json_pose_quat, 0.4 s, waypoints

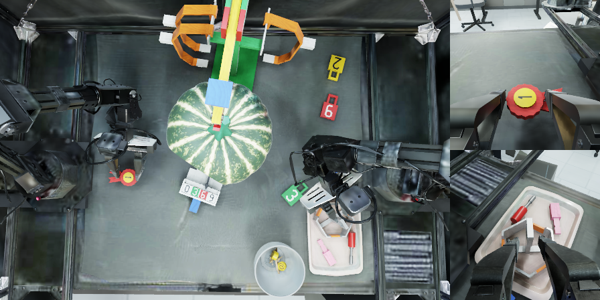R -97 -293 98, -73 -45 -51, -53 85 2, 22. L -1 260 55, -90 11 -43, 12 99 0, 46. Camera 0 -2 853, 9 0 -100, 1 -100 0
{"right": {"position": [-0.097, -0.293, 0.098], "rotation": [0.478, 0.243, -0.834, 0.130], "gripper": 0.022}, "left": {"position": [-0.001, 0.260, 0.055], "rotation": [0.535, -0.050, -0.843, -0.032], "gripper": 0.046}}

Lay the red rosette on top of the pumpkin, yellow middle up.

{"right": {"position": [-0.097, -0.300, 0.097], "rotation": [0.486, 0.233, -0.829, 0.149], "gripper": 0.023}, "left": {"position": [-0.003, 0.263, 0.057], "rotation": [0.534, -0.050, -0.843, -0.032], "gripper": 0.035}}
